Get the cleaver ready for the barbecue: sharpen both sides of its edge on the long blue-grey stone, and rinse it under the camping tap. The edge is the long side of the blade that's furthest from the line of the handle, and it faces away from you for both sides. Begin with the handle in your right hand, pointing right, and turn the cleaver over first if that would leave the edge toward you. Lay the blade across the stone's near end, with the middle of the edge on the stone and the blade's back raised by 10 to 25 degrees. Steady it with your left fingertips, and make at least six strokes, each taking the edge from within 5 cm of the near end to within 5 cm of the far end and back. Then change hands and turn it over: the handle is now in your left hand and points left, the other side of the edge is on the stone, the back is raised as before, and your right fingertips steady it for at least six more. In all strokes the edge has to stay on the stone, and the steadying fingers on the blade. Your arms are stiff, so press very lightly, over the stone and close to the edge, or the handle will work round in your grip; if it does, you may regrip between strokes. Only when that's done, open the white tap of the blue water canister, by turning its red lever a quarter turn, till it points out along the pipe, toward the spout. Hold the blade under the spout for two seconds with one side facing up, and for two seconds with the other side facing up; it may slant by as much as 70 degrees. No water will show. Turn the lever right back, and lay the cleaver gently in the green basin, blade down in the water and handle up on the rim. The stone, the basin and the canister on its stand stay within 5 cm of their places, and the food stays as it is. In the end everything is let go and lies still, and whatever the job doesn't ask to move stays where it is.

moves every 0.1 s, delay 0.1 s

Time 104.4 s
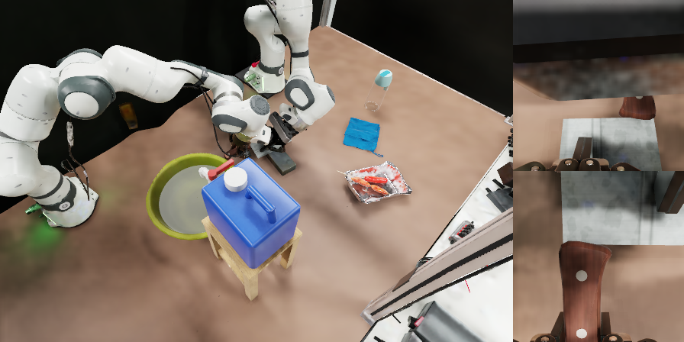C556 R479740437471593522551534421028e394622401 L507739440432573488451468581000e526595514

R482498524 L486501527
R482498524 L486501527
R483498524 L487501526
R486498519 L490501521
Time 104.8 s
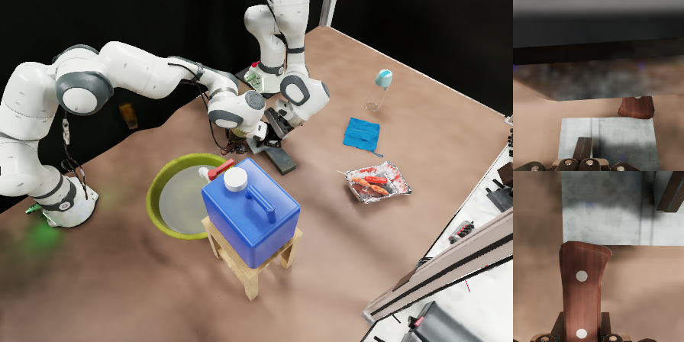C556 R476740443471593521552534421028e392620403 L504739445432573488451468581000e525593517

R488498518 L492501519
R489499516 L493501517
R490499515 L493500516
R490500514 L493500515
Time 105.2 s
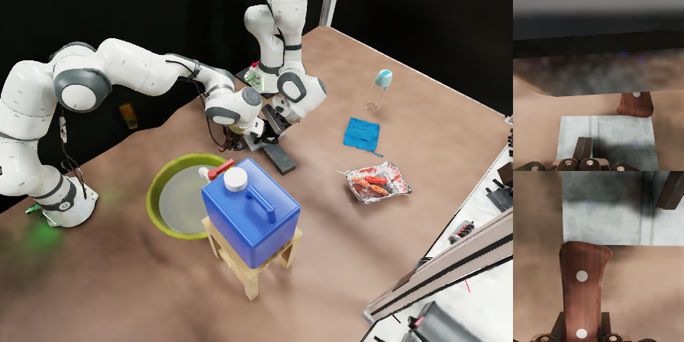C556 R473740446471593521552534421028e391619404 L501739449432573488451468581000e525592520

R490500514 L493500514
R490500514 L493500514
R490500515 L493500514
R491500513 L495500512
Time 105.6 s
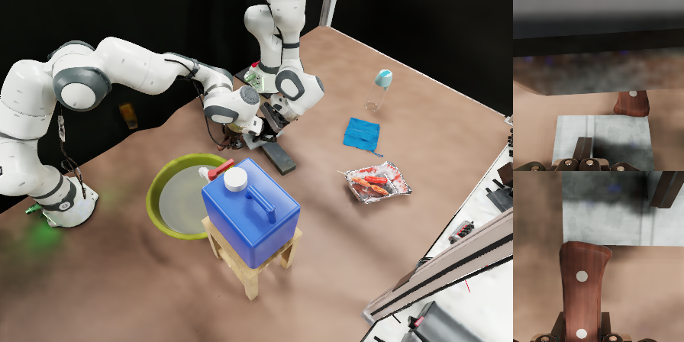C556 R472740448471593521551534421028e391619405 L500738452432573488451468581000e524591521

R493499511 L496500509
R494499509 L498500507
R495499508 L498501505
R495499507 L498501505
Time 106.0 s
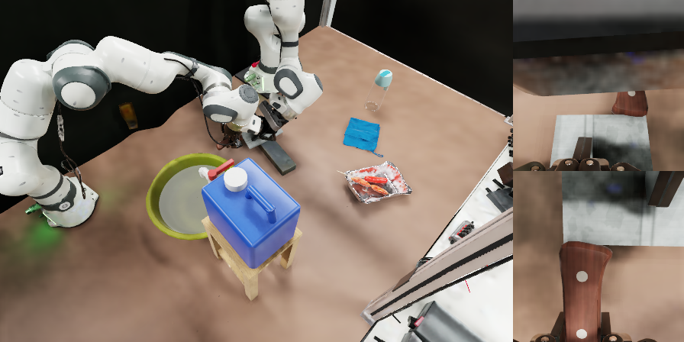C556 R471741450471593521551534421028e390619405 L499738454433573488451468581000e524590523

R495499507 L499500503
R496499507 L500500503
R497499505
R499499502 L502500499
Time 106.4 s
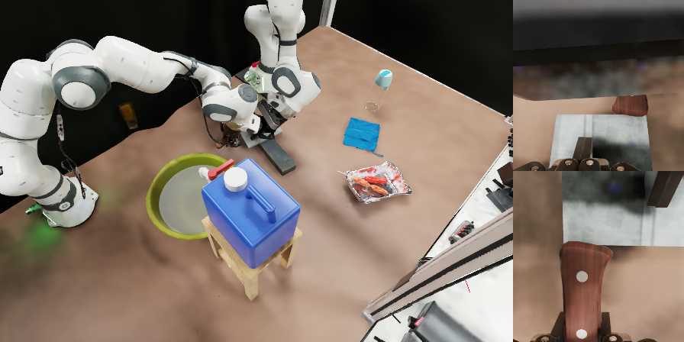C556 R470740451471593522551534421028e390618406 L498738455434574488450469581000e524590524

L502500498
hold
R501500498
R501500498
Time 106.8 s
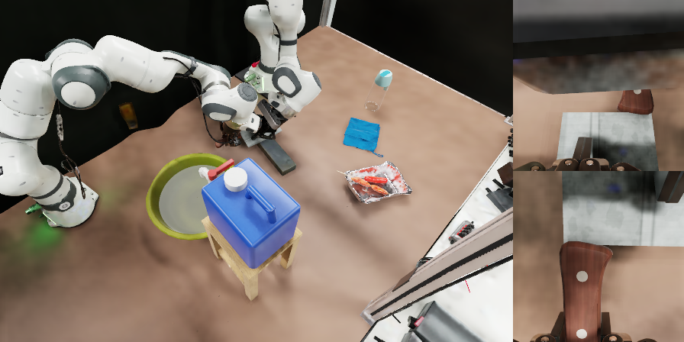C556 R470740452471593522551534421028e390618406 L499738455434574487450469581000e524590524

R501500498
R501500498
R501501498
R501501498
R501501498
R501501498
R501501498
R501501498
R501501498
R501501497 L500502500
R502501496 L500503499
R504501492 L502503496
R506501489 L504504493
R510502484 L507504488
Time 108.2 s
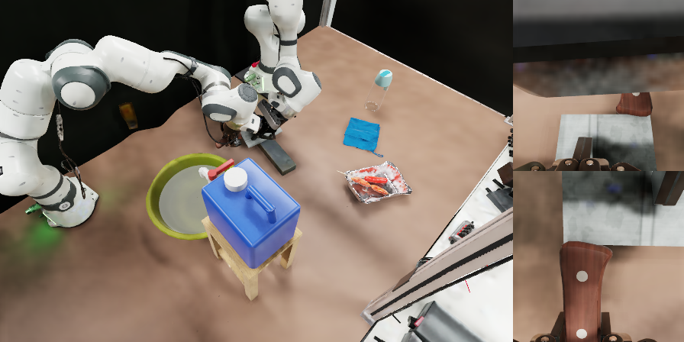C556 R470740451471593522551534421028e390618405 L499738454434574487450470581000e524590524

R512502480 L510504485
R515502477 L513505481
R517502475 L516505480
R518502476 L517505478
